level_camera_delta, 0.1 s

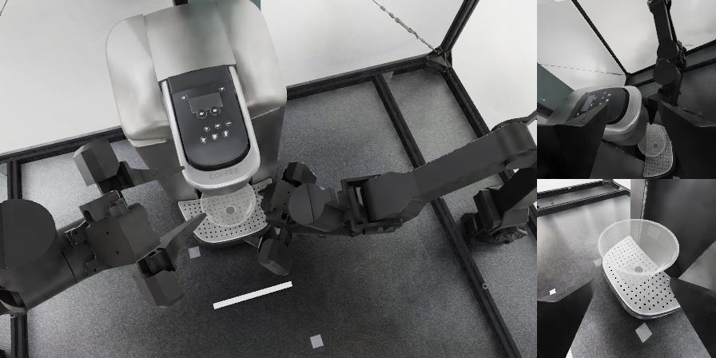R -21 722 270, -78 58 24, 30 1 96, 86. L -96 463 199, 74 30 60, 39 53 -75, 56. Camera 813, 0 90 43, 100 0 0

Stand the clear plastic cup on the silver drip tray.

R508495497500498500499 L500500500500500500501
